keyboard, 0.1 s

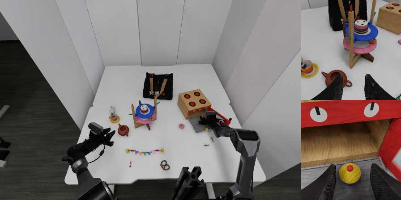R 384 906 666, -11 49 86, 99 0 12, 43. L -228 707 432, 46 44 77, 86 1 -51, 26. Camera 961, -1 73 68, 100 2 0

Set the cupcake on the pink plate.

R> f2 x1
